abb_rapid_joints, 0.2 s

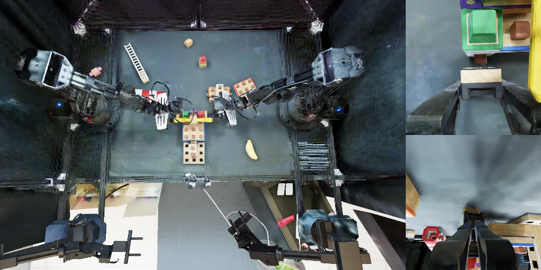R joints 1 4 49 -39 -11 31, -35 -56 47, -13 70 -70, -98 -19 -1, 2. L joints -8 -1 47 17 16 -25, -36 110 41, 1 -48 -88, -100 0 -1, 31. Camera -310 -5 1035, 19 -1 -98, -1 -100 1
T_ROB_R: MoveAbsJ [0.7,3.7,48.6,-38.6,-11.0,30.8], vmax, fine, tool0;
T_ROB_R: g_MoveTo 2.4;
T_ROB_L: MoveAbsJ [-8.4,-1.3,46.9,17.1,16.5,-24.7], vmax, fine, tool0;
T_ROB_L: g_MoveTo 30.6;

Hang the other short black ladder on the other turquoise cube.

T_ROB_R: MoveAbsJ [0.8,4.0,47.9,-42.2,-10.6,34.4], vmax, fine, tool0;
T_ROB_R: g_MoveTo 2.0;
T_ROB_L: MoveAbsJ [-8.5,-0.7,46.3,17.3,15.5,-24.1], vmax, fine, tool0;
T_ROB_L: g_MoveTo 19.4;
